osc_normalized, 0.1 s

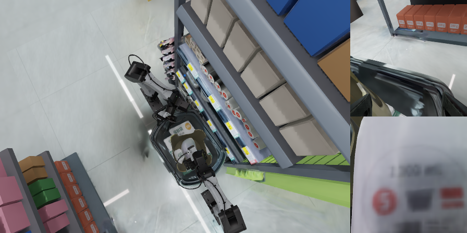R 30 -70 47, -2 50 -87, 100 1 -2, 98. L -37 169 124, -77 -53 -35, -50 85 -18, 66. Camera -72 -36 1316, 11 18 -98, 86 -51 0

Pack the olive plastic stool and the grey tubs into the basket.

[-0.004, -0.015, 0.106, 0.002, 0.002, 0.004, -1.00, 0.000, 0.000, 0.000, 0.000, 0.000, 0.000, -0.36]
